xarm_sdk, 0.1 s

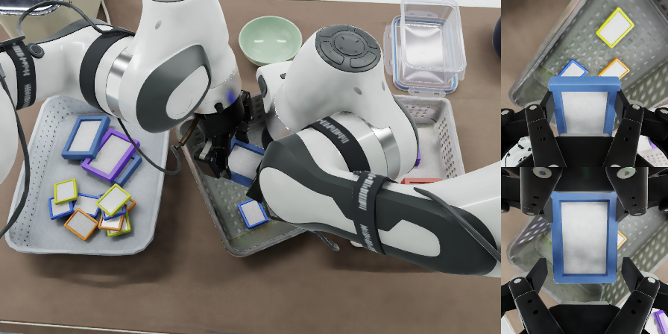R 401 9 137, 9 24 -97, 94 -35 0, 87. L 420 62 138, -6 -17 -98, 93 -36 0, 66. Camera 11 -2 858, 48 4 -88, 8 -100 -1
right.set_servo_cartesian([400.6, 9.0, 136.5, 179.9, -14.9, 69.4])
right.set_gripper_position(846)
left.set_servo_cartesian([420.2, 61.9, 137.6, -180.0, 10.3, 69.2])
left.set_gripper_position(639)

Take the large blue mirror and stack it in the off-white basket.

right.set_servo_cartesian([399.5, 10.1, 135.9, 179.9, -14.9, 69.8])
left.set_servo_cartesian([420.6, 62.0, 137.5, -179.9, 10.3, 69.1])
left.set_gripper_position(491)
